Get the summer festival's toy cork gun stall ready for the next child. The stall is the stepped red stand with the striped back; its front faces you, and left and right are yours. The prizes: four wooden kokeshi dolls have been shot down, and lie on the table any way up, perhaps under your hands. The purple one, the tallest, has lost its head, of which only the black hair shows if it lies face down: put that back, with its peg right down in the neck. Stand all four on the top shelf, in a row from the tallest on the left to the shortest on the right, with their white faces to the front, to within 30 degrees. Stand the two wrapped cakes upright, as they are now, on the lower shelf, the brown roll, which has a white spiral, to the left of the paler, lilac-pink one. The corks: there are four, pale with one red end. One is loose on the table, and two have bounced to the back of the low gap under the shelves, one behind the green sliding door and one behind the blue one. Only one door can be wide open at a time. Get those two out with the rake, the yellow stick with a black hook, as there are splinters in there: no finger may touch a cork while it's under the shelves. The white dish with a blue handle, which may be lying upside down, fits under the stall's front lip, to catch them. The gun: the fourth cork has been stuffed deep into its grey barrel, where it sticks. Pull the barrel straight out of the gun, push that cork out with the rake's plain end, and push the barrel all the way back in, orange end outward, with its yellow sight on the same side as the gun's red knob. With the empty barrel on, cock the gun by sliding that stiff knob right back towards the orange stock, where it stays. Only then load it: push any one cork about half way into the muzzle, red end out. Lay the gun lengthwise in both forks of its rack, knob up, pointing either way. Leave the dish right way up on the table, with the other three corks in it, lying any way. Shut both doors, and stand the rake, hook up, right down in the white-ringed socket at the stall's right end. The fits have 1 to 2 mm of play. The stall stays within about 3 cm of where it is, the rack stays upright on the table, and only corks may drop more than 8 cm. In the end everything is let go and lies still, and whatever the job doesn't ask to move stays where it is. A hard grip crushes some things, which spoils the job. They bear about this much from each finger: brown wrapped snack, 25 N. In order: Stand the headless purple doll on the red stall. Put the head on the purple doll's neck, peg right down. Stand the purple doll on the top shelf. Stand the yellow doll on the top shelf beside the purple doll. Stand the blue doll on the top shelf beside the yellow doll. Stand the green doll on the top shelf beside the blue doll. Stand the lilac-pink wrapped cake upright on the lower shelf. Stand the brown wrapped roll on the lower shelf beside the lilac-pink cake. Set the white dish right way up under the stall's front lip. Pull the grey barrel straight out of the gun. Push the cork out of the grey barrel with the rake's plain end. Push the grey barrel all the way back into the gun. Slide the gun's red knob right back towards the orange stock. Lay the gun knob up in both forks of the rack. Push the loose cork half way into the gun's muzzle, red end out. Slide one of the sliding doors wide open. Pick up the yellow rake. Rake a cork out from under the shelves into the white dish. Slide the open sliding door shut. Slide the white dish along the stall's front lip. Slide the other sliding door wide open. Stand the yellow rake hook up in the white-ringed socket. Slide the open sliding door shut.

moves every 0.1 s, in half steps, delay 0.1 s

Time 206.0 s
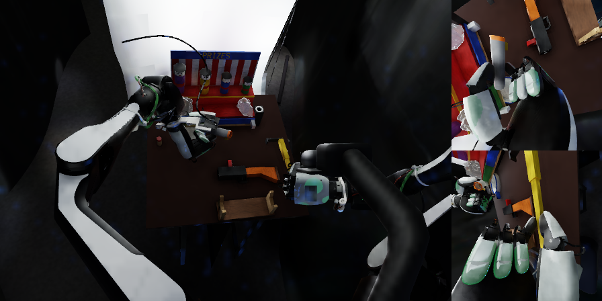C557 R575689350493597524598502519010 L513680381556544570503583445020

R503556484497498495495 L494498513486476473490
R497540487 L489494517487474469490
R496528489 L485494516490474468490
R498518490 L480496515491474467490
R499512492 L477496515491474467490
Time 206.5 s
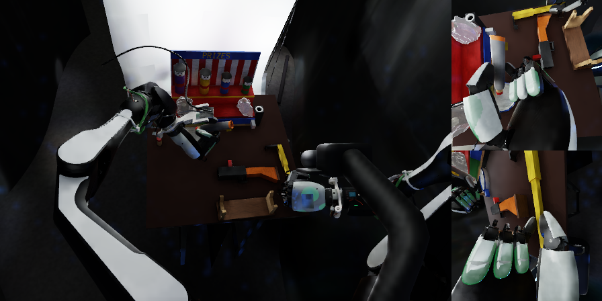C557 R576697350496597525598499521010 L513678384552539576535571439020

R499508492 L473498514494474467490
R498506493 L474498513496474466490
R499506494 L473502511496474466490
R499504494 L472502509496476466490
R499504494 L475504505498478470490
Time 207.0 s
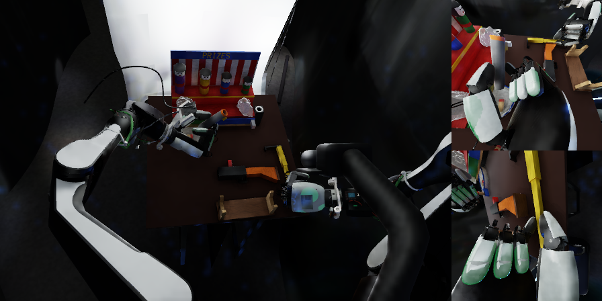C557 R576698349496597525598499521010 L510676387546526585567552447020

R500502497 L477506502500480474490
L483508499500488484490
L493508497498494493490
L497504497
hold
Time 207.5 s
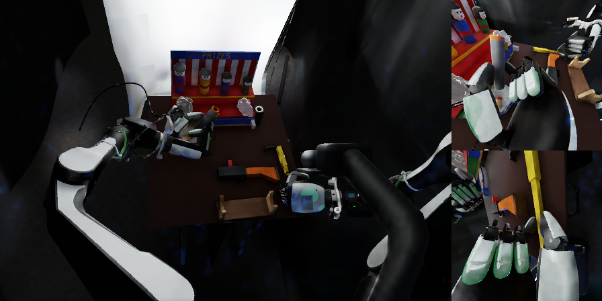C557 R576698349496597525598499521010 L506677388539520590580541456020

hold
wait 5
R500500500500500500518 L501496493507508508490
R500498500500500500518 L501494486512516517490
R500496500500500500514 L496490473522530533490
R500494500500500500508 L491486467532540544490
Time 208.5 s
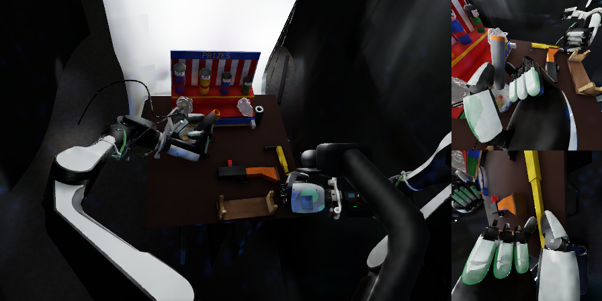C557 R576698349496597525598498521013 L506677387543519588575547454020

R500480500502500501506 L484486466533544548490
R502466501502500501506 L480490468533544548490
R503452503500500500505 L484494466535546546490
R503444505501500498505 L489496466533548545490
R500450510504494501500 L496498466532550544490
